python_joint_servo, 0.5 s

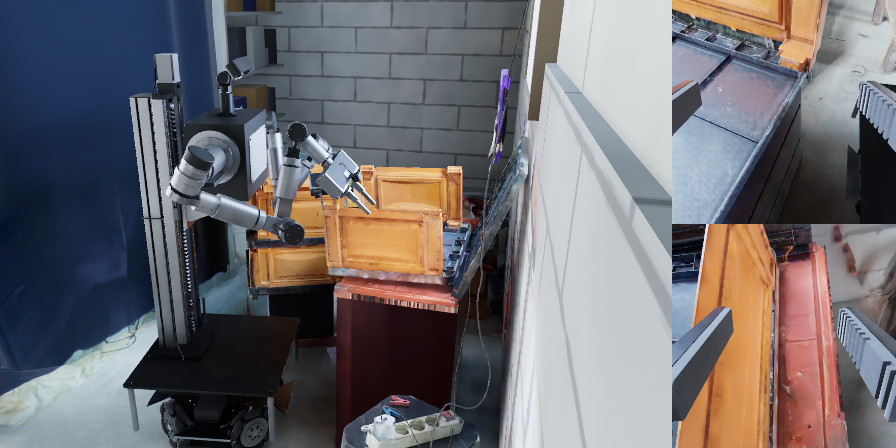R joints 149 -118 -111 -103 -22 125 33, 442 -95 284, 70 2 -72, -21 -95 -23, 49. L joints -96 -97 69 -138 -67 124 52, 308 223 159, 20 -84 -51, -98 -20 -7, 76. Camera 509 -1778 840, -9 93 -34, 100 10 0
right.servo_j([2.609, -2.051, -1.929, -1.789, -0.388, 2.186, 0.578])
right.gripper.move(0.049)
left.servo_j([-1.673, -1.699, 1.205, -2.409, -1.170, 2.162, 0.902])
left.gripper.move(0.076)

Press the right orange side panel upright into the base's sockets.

right.servo_j([2.560, -2.001, -1.864, -1.934, -0.378, 2.224, 0.491])
right.gripper.move(0.050)
left.gripper.move(0.077)
